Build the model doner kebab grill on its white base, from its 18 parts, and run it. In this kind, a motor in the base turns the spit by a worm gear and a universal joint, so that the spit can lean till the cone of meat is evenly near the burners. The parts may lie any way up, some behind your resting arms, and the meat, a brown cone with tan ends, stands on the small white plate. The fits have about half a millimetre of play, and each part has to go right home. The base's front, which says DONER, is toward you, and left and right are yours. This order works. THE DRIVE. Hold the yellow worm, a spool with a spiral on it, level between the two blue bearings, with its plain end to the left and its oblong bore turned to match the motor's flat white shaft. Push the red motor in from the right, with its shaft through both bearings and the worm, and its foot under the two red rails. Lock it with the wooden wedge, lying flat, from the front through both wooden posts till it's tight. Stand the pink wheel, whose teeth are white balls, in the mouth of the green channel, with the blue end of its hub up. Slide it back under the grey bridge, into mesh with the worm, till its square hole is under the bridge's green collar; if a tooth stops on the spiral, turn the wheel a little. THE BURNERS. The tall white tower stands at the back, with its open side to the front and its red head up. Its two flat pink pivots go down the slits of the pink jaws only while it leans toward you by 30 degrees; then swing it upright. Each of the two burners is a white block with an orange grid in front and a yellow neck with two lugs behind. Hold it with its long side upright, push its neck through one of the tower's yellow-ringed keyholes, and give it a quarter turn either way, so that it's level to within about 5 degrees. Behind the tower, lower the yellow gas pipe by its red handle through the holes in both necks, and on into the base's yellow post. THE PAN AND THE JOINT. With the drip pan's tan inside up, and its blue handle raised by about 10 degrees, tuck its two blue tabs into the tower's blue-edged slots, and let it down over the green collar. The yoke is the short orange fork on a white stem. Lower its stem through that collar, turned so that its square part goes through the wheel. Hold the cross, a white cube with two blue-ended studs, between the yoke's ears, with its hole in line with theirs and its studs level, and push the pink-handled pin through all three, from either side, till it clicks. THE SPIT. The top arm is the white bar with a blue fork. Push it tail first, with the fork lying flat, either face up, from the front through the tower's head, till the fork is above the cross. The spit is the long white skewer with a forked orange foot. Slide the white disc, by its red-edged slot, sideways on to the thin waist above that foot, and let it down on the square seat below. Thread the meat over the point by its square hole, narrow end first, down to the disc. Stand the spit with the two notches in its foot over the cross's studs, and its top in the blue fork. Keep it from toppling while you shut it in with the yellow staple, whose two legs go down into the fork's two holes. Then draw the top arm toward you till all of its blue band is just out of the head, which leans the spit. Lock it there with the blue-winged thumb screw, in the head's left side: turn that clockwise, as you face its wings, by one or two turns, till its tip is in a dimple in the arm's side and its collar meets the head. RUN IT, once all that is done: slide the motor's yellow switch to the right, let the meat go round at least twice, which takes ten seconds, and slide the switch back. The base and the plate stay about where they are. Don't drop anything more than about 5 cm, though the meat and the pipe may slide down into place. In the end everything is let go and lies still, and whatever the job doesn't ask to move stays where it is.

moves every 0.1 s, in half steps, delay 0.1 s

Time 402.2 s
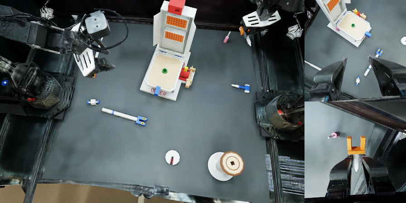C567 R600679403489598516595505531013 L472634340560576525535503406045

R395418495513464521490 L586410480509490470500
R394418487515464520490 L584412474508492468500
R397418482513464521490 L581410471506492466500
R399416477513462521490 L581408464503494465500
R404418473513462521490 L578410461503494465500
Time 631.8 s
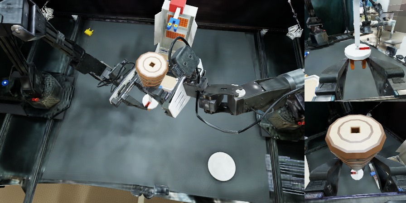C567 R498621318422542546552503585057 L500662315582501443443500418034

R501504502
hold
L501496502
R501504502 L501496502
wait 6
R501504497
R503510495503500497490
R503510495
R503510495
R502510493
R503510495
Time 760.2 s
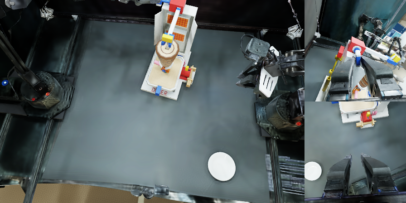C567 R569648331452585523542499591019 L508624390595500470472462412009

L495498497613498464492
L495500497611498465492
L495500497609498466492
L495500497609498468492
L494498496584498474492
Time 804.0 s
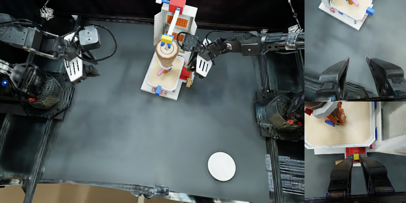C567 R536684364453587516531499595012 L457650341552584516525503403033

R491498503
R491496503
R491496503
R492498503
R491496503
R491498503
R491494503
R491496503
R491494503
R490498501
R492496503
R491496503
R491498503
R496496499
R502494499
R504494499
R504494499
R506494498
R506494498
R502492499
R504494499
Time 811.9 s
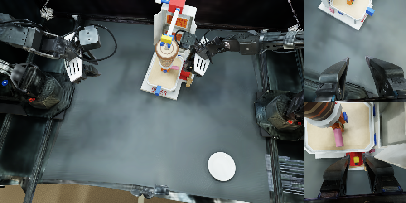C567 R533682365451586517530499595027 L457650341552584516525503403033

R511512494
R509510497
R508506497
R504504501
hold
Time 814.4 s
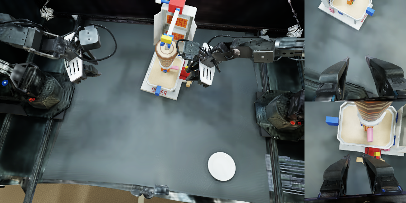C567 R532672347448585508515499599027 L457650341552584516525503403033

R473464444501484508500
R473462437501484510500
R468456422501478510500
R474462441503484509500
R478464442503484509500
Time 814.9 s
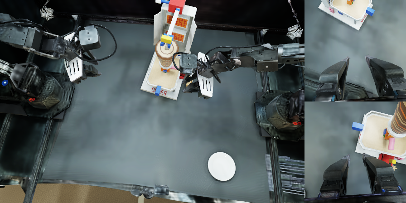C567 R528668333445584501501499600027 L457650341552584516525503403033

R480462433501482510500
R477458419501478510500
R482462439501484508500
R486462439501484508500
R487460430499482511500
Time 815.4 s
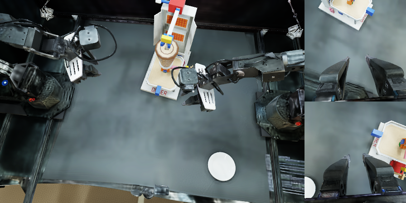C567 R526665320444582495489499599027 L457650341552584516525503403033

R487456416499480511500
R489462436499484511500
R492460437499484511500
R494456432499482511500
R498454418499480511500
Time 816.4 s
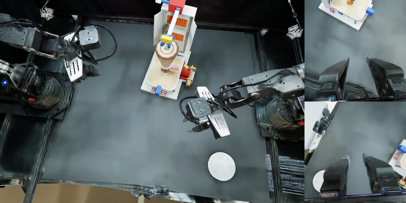C567 R527656293442579480465499594027 L457650341552584516525503403033

R511462439498484507500
R520462434496484506500
R528458421496480508500
R519464437498484507500
R528472446499486503500
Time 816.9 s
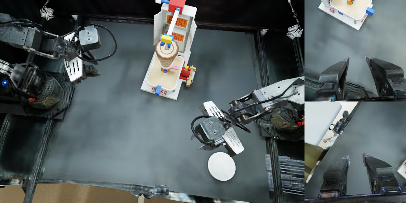C567 R532653279444578471454499589027 L457650341552584516525503403033

R538474443498486501500
R551474432497484499500
R537478447498488501500
R544484454499488498500
R553488457501488496500
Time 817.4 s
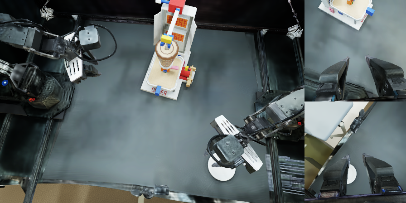C567 R540650268449579466446501584027 L457650341552584516525503403033

R567490448503486495500
R551492462501488497500
R554494467503488497500
R562496471504490494500
R578498463506486492500
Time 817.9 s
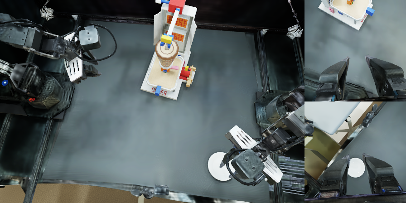C567 R552650260455582464440502580027 L457650341552584516525503403033

R558498470503488495500
R558498478505490496500
R566500482507492496500
R583500476507488496500
R559498482505490496500
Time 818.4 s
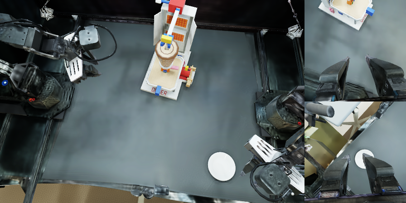C567 R566650255462586464435503576027 L457650341552584516525503403033

R559498495508492497500
R568498507509496497500
R584498506510494499500
R559500506508494499500
R515500531506508500500
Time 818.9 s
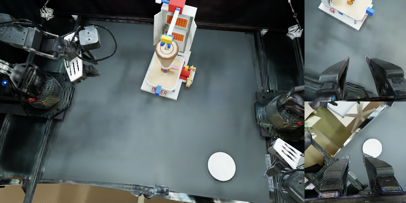C567 R581650254467589468431501573027 L457650341552584516525503403033

R482498559505526503500
R474496561503528503500
R465496565501528504500
R457498567501530502500
R456498565501532502500
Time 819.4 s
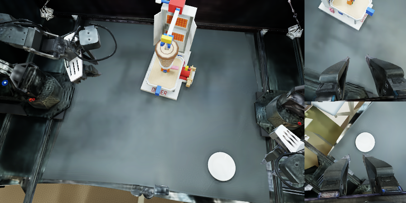C567 R579650265462589475443499582027 L457650341552584516525503403033

R459498566501532502500
R460498570501532502500
R463498567499530504500
R469498572499532504500
R470498575499532504500
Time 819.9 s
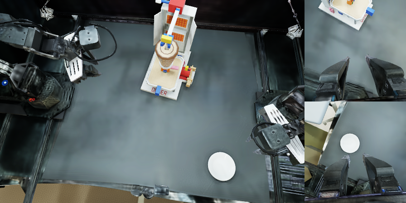C567 R570649280456588484465499594027 L457650341552584516525503403033

R472498568501530502500
R478500573501532502500
R481500576501532502500
R486500570501530502500
R489500575501532504500
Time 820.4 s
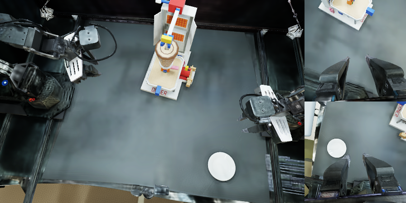C567 R565648295451587495488499599027 L457650341552584516525503403033

R494498578501532504500
R494498571501530502500
R499500574503530501500
R505502577503534501500
R505500566503528501500
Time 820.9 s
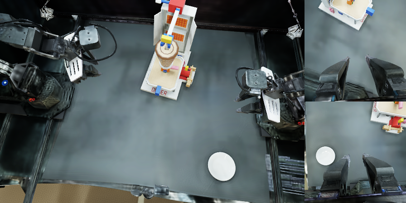C567 R564648311450586506512500599027 L457650341552584516525503403033

R508500561501526502500
R510502556501524502500
R511502553503522501500
R507502540502516499500
R506502532502514499500
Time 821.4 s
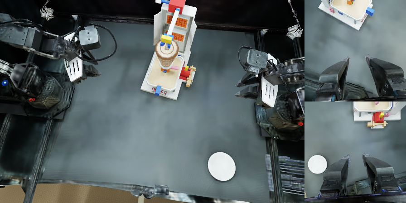C567 R567648323450585516530500595027 L457650341552584516525503403033

R507504527502512499500
R506502525502510499500
R505502521502510499500
R504504520502508499500
R503502516502506499500
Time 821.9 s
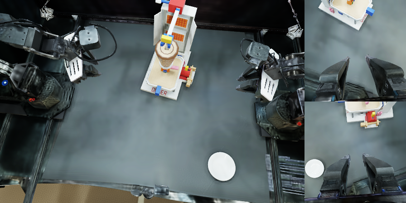C567 R568648328451585520538500593027 L457650341552584516525503403033

R504502518502506499500
R503502516502506499500
R503502514
R499502509
R498502507
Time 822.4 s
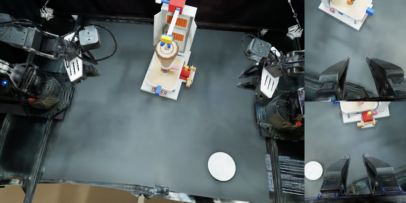C567 R569648330452585522541500591027 L457650341552584516525503403033

R499502504
R499504504
R499504503
R499502503
R499502503
hold
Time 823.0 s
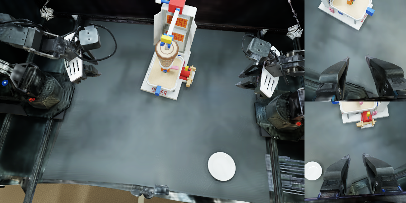C567 R569648330452585523542499591027 L457650341552584516525503403033

hold
hold
hold
hold
hold
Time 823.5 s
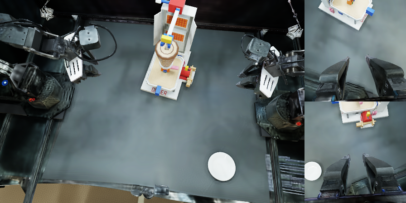C567 R569648331452585523542499591027 L457650341552584516525503403033

hold
hold
hold
hold
hold
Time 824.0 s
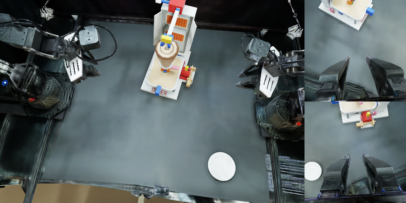C567 R569648331452585523542499591027 L457650341552584516525503403033

hold
hold
hold
hold
hold
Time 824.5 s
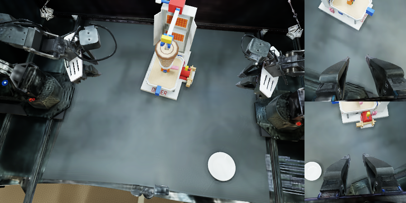C567 R569648331452585523542499591027 L457650341552584516525503403033

done
